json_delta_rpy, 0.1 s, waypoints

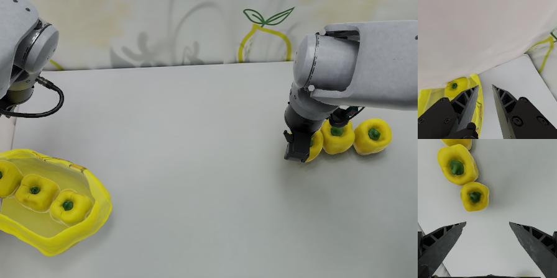R 420 -128 116, 0 6 -100, -97 22 1, 81. L 487 402 161, 5 43 -90, 92 -37 -13, 25. Camera 86 51 833, 43 -2 -90, -5 -100 0

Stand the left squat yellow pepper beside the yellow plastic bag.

{"right": {"position": {"x": 20.2, "y": -49.7, "z": -1.5}, "rotation": {"roll": -3.7, "pitch": 0.1, "yaw": 1.0}, "grip": 0.99}, "left": {"position": {"x": 0.4, "y": 0.0, "z": -0.4}, "rotation": {"roll": 0.0, "pitch": -0.3, "yaw": -0.1}, "grip": 0.32}}
